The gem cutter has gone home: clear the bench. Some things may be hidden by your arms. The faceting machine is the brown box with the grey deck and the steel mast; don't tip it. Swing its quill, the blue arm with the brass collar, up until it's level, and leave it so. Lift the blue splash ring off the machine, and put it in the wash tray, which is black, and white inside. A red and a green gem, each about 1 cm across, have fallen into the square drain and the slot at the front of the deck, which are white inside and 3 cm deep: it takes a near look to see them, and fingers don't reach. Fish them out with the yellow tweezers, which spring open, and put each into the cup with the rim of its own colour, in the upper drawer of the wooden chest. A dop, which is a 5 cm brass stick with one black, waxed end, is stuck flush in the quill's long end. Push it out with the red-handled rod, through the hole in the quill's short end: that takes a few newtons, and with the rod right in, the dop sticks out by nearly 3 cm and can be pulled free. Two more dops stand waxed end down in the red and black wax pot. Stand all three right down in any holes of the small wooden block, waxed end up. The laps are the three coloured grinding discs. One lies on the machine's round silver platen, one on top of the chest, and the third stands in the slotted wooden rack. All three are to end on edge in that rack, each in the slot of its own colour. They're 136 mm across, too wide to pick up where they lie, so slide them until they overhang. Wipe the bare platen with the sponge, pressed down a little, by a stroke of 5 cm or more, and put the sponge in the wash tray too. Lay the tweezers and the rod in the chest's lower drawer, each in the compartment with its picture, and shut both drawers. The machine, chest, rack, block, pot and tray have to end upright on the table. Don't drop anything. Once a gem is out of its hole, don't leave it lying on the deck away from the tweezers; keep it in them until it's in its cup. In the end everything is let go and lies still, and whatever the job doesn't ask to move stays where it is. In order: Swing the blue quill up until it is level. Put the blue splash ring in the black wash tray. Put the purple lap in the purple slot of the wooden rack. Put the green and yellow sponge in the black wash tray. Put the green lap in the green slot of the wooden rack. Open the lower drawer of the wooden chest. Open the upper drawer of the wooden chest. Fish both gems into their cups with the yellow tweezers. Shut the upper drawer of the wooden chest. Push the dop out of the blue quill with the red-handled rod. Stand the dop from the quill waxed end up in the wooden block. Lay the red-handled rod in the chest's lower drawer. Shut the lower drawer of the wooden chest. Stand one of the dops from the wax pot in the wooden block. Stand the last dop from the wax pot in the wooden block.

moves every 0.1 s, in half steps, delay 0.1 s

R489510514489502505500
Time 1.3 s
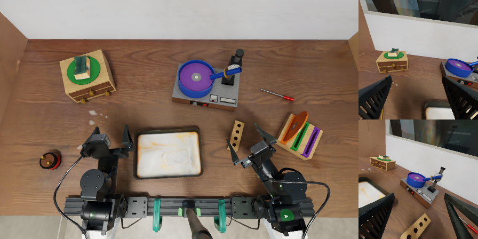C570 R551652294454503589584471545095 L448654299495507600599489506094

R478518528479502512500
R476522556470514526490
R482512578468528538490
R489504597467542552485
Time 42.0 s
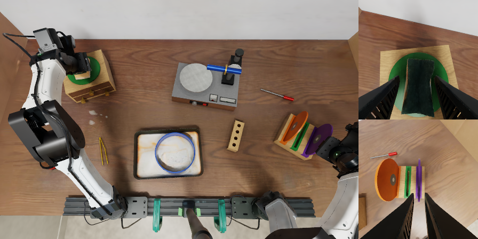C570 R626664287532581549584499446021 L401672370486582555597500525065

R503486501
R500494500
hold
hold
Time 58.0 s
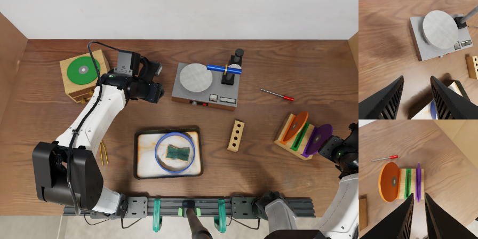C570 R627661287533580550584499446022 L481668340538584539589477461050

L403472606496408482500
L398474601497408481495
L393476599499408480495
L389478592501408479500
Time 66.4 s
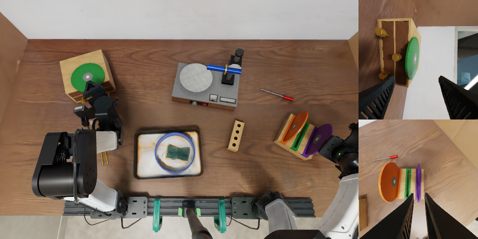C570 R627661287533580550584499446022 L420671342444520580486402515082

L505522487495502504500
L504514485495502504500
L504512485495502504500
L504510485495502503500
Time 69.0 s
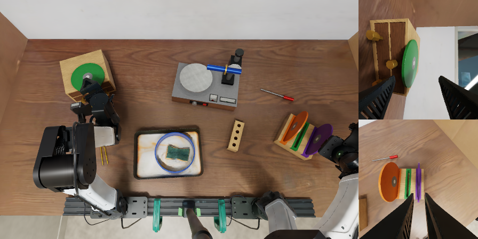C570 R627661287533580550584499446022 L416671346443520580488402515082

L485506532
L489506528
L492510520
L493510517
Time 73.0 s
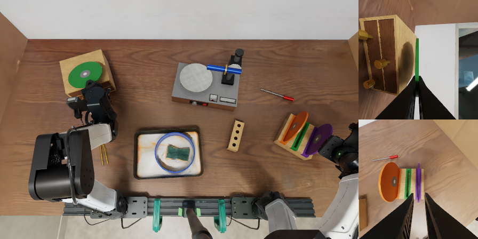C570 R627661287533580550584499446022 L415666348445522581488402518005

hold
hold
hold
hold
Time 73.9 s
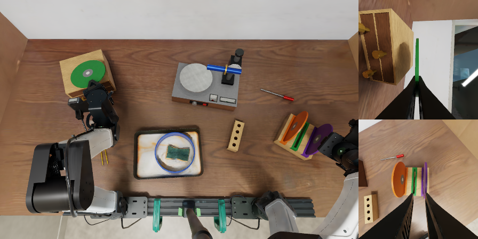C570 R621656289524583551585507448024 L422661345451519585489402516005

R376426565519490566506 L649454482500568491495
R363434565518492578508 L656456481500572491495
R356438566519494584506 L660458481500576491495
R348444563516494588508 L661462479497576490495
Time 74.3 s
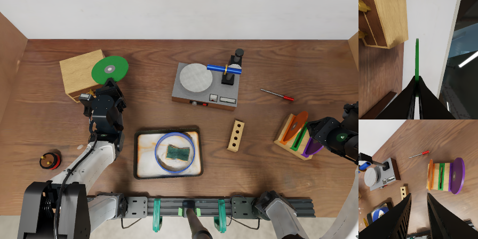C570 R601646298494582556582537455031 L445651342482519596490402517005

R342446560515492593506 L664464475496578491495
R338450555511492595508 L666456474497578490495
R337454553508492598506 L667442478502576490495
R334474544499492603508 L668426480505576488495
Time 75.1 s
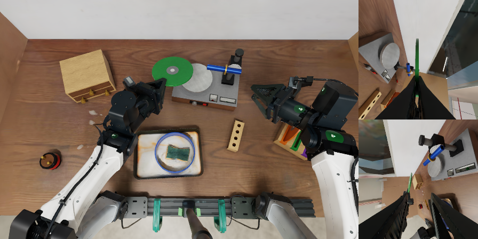C570 R554633320432531566529595485045 L494638333553519583496403524005

R433510517467498554500 L620474486495556494495
R460518522469502533500 L587492504496536495495
R474518524478506518500 L565500519496522497495
R487518520485508510500 L543500524499512498495
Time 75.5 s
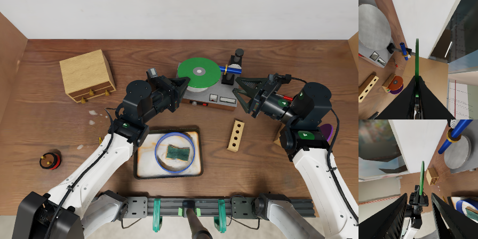C570 R542631323423516562504598479046 L511635331572518567500404527005

R494512519493508504500 L531492523501508497495
R498512514496506502500 L521484516503506496495
R498512510 L517484512503506496495
R499512507 L513488509
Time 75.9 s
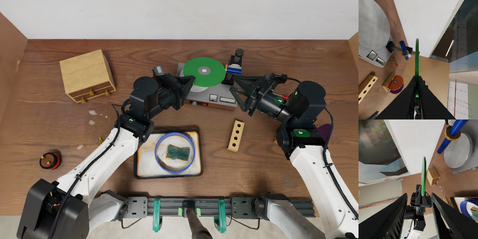C570 R541631325424516563501597476046 L514636333573519566500404527005

R498512505 L512490510
R498512505 L512490510
R498512505 L512492510
R497512504 L510492506
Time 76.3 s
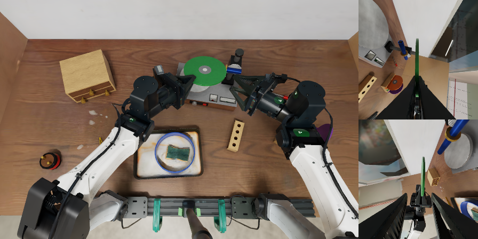C570 R541632326425516564500597476046 L514635334573518566500404527005

R498510501 L506494504
R500508500 L504496503
R500506500
hold
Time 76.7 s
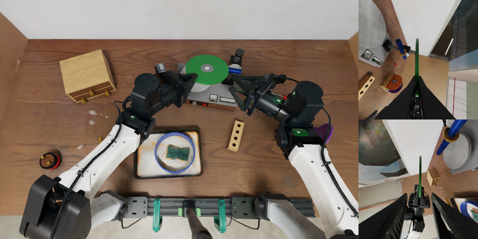C570 R541633326425517564501597475046 L515634334575517564500404526005

hold
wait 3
R495502503
R489504505498498501500
R482506513
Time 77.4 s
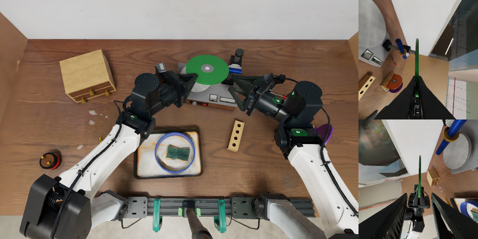C570 R540633326425517564501597475046 L516634334575517564500404526005

R480506519
R476500523
R476494528
R477488529
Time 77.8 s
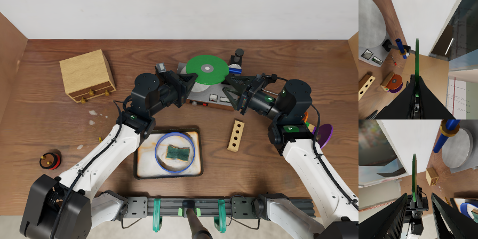C570 R536637328424519562501596472046 L516634334575517564500404526005

R482480531507504501500
R489472528509504500500
R495470522507504501500
R500470518507504501500
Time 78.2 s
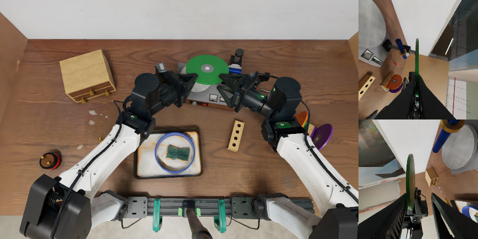C570 R533639331424519562501596472046 L516634334575517564500404526005

R500470513507502501500
R499470512507502501500
R498470510509502500500
R498470510509500500500
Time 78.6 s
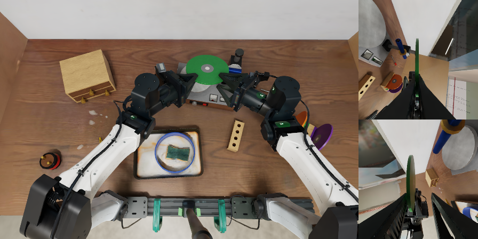C570 R533638332424519563501596472046 L516634334575517564500404526005

R502476508507500501500
R502486504
R501496502
hold
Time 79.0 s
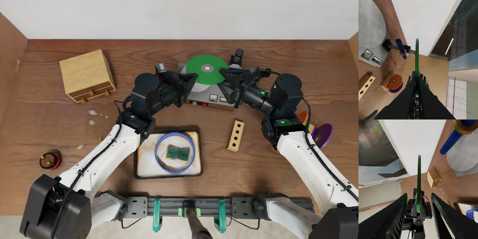C570 R532635333425517563500597475046 L516634334575517564500404526005

hold
R503498501500500500460
R503498501500500500460
R503500501500500500472
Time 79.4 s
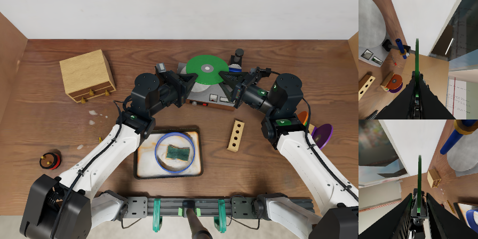C570 R532635333425516564500597475017 L516634334575517564500404526005

R500502500500500500494
R500502500500500500495
R500502500500500500495
R500502500500500500495
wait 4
R502502499 L499502498500500500540
R504500500 L499502498500500500540
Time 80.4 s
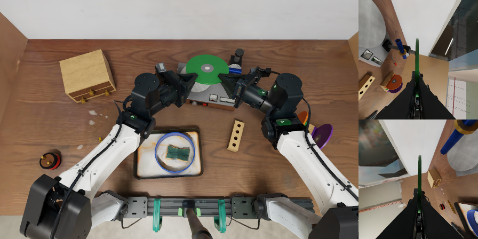C570 R532635333424516563500597475005 L516634334575517564500403526012

L499502498500500500530
L499502498498500501507
L496502495
L489498492500498500500
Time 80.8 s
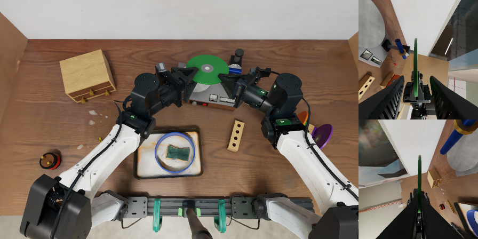C570 R532635333424517563500597475005 L516634334575517564499403526049

L481496485
L475494477
R509498500502502499495 L463494469
R516498501 L454504465
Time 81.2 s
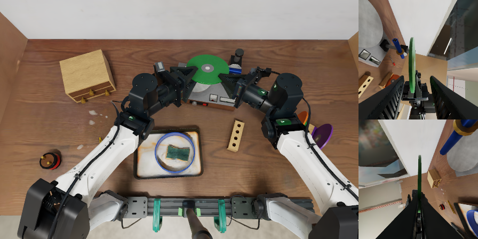C570 R533635333425517564500597475005 L514631333575515565498403524049

R524496499 L443520470496498511500
R529494495 L436530478495500518500
R535486476503498496495 L417554494494500534500
R539476461505498493495 L402572506495502549500
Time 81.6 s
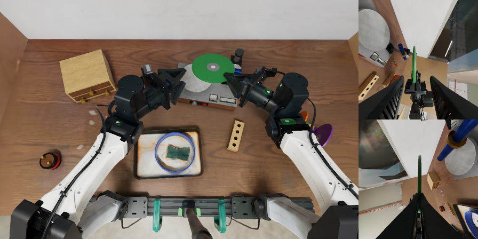C570 R538636334427518566500596474005 L504632332571521567502404528049

R543462425508498480495 L394578512498508559500
R545460397510500471495 L393564519505512564500
R556460383512500461495 L393566523509516569496
R564460381515500453495 L393580522507518572500
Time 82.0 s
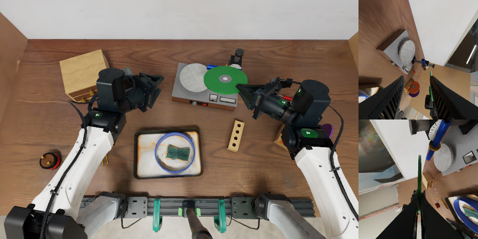C570 R547635322431530566507593465005 L485646334560547565528412538048

R580464391512500443495 L388584522503518574495
R591464400512498434495 L382586522502516577500
R604470413511494423495 L376586523502514577500
R615478421508492416495 L371590523499512579500
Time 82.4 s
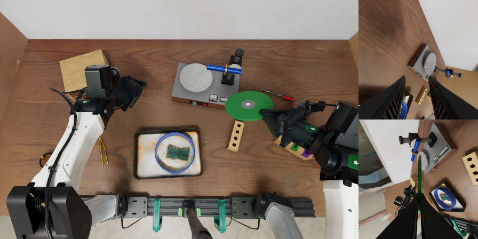C570 R562633301445553565526585453005 L468660337543567560558428539044

R625486432503488407495 L367592521495512580500
R630494438496484402495 L364594518492510580500
R634502454487482402495 L363590516490508580495
R635506462481482402495 L362586519490508580495
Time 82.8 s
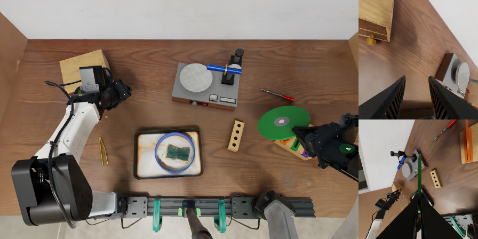C570 R582630288473572563556565449005 L448675341518580557581455538042

R635510494476486409495 L375572517491508573500
R636514518471490414495 L385560512491506567500
R628530538472498425495 L414538507492504553500
R615550544472504434495 L435524503493504541500
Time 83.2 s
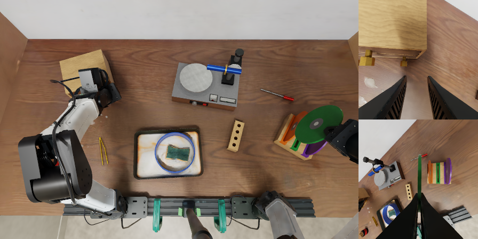C570 R605631290506583556582528449005 L431686345492583555592485536039

R574586519476508456495 L459514498495502527500
R541622493477510476495 L472510494495502516500
R515634481482508491495 L482512491495500509500
R503616483490504494495 L485512492495500507500
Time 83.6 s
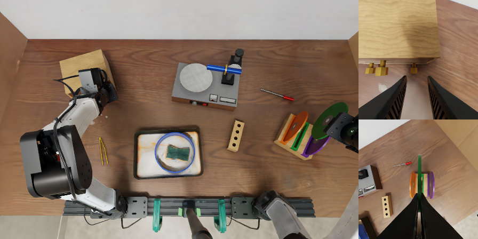C570 R618644296527583548584504447005 L426687346483581556594496535039

R497592488496502495495 L487512491495500504500
R495578494 L488514490495500504500
R495552498501500497495 L491512491
R496534500503500496495 L496512493
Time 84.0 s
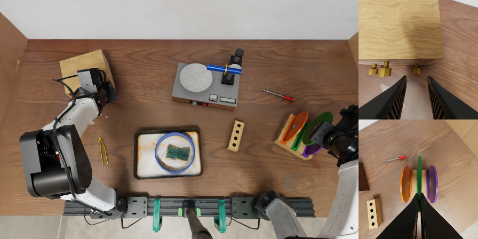C570 R619659295529583547584501446005 L425687346481581555594498535039

R495518498 L498510492
R494510496 L501508493
R494506496 L501508493
R494506496 L502508495
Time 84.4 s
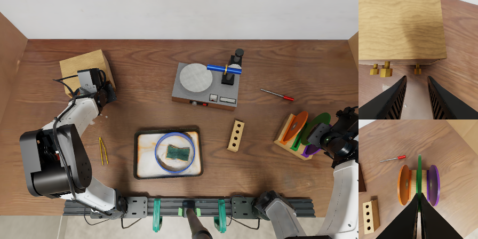C570 R619662296530583548584501446005 L424687346480581555594499534039

R494506496 L502506495
R493506495 L502504495
R494504496 L503502496
R495502498
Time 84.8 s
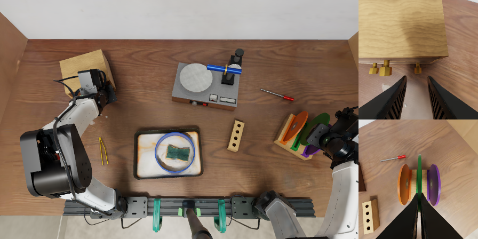C570 R619662295530582548584501446005 L424688345480582554594500534039

hold
hold
hold
hold
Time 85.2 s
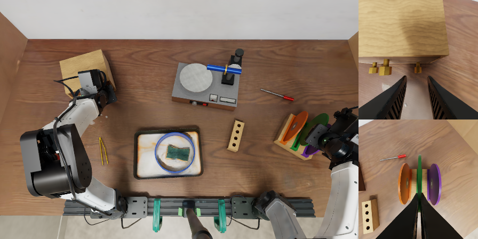C570 R618662295530583548584500446005 L424688345480582554594500534039

hold
R499506498
R499512498
R497518499
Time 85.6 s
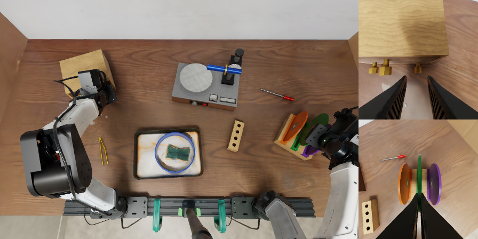C570 R618662295530582548584500446005 L424688345480582554594500534039

R499518498
R499522498
R499524498498500501495
R498530496
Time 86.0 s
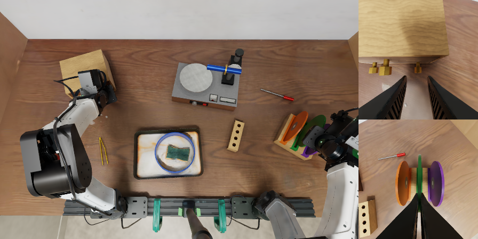C570 R618666295531582548584500446005 L424688345480582554594500534039

R499536498
R499536498
R500534500
R501526502
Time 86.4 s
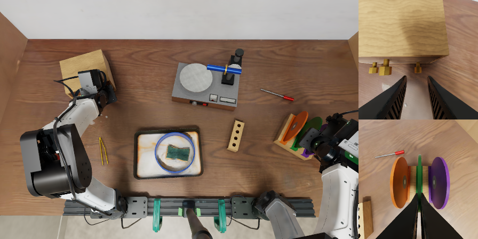C570 R618670295531582548584500446005 L424688345480582554594500534039

R501520502
R501514502
R500512500
R500510500
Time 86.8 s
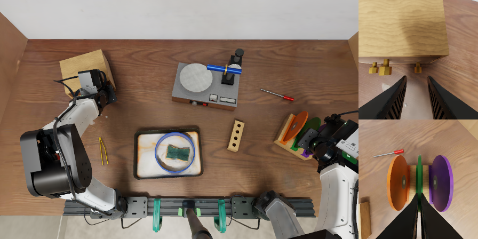C570 R618672295531582548584500446005 L424689345480582554594500534039

R500510500
R500510500
R500508500
R500506500
R499504498
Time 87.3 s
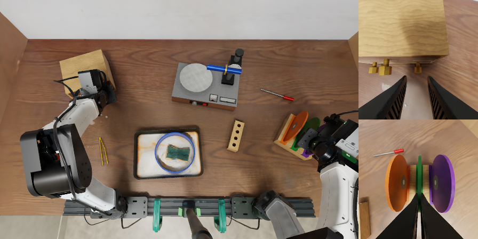C570 R618673295531582548584500446005 L424689345481582554594500534039

R499504498
R499504498
R500504500
R500504500
hold
R500504500
hold
R500504500
R500504500500500500519 L499504503
R500504500500500500519 L498508505499500498500
R502490504503500496515 L496516511
R506468508510500493500 L495524516
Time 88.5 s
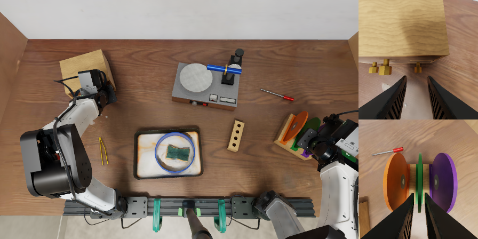C570 R618674295530583547584500446021 L424689345481582554594500535039

R505446502513500489500 L493534521
R503424496514500488500 L492536529500498500500
R497424488511500490500 L491528531
R496430487508500494500 L490518534
